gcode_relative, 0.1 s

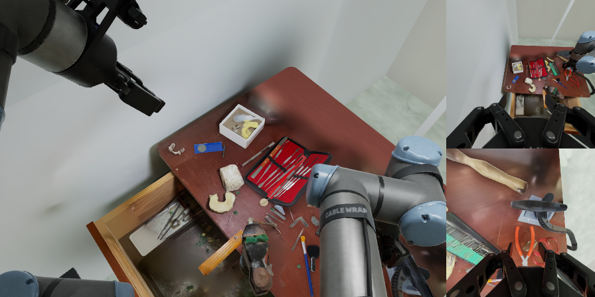R 626 -58 45, -23 -24 -94, -35 -88 31, 62. L 372 368 437, 48 2 -88, 2 -100 -1, 88. Camera 222 0 851, 35 41 -84, 76 -66 0

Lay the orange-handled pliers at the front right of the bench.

T1 G91 G1 X0.0 Y0.0 Z0.0 A0.0 B0.0 C0.0 S62.9
